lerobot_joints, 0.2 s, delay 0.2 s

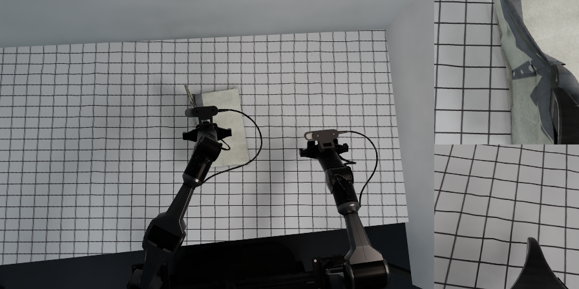R joints 6 93 -64 2 26 1, 432 -255 167, 62 4 -78, 7 -100 0, 41. L joints -32 123 -119 11 68 -33, 478 92 181, 42 1 -91, 4 -100 0, 12. Camera 240 65 1461, 14 0 -99, -4 -100 0
{"right_j1.pos": 6.3, "right_j2.pos": 92.9, "right_j3.pos": -64.0, "right_j4.pos": 2.1, "right_j5.pos": 25.5, "right_j6.pos": 1.1, "right_grip.pos": 41, "left_j1.pos": -31.7, "left_j2.pos": 123.2, "left_j3.pos": -118.6, "left_j4.pos": 11.4, "left_j5.pos": 68.4, "left_j6.pos": -32.9, "left_grip.pos": 12}

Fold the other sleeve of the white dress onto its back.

{"right_j1.pos": 6.2, "right_j2.pos": 92.9, "right_j3.pos": -64.0, "right_j4.pos": 2.3, "right_j5.pos": 25.5, "right_j6.pos": 0.7, "right_grip.pos": 42, "left_j1.pos": -38.1, "left_j2.pos": 132.7, "left_j3.pos": -125.6, "left_j4.pos": 19.0, "left_j5.pos": 68.9, "left_j6.pos": -40.1, "left_grip.pos": 0}
